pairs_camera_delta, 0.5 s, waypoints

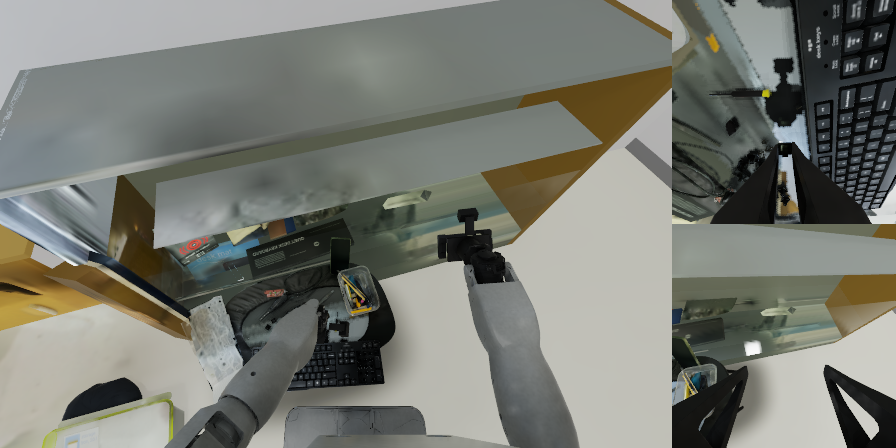R 342 35 853, 6 -31 95, 99 -11 -10, 89. L -63 363 1014, 1 53 85, -11 85 -52, 16. Base. Camera 1088, -1 -53 -85

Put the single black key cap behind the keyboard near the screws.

R: rotation rx=+0.0 ry=+0.0 rz=-0.1 | L: position x=+14 y=+8 z=+6 rotation rx=-0.2 ry=-4.3 rz=-7.0 grip=-7 | base forward=+0 left=+0 turn_left=+0.0
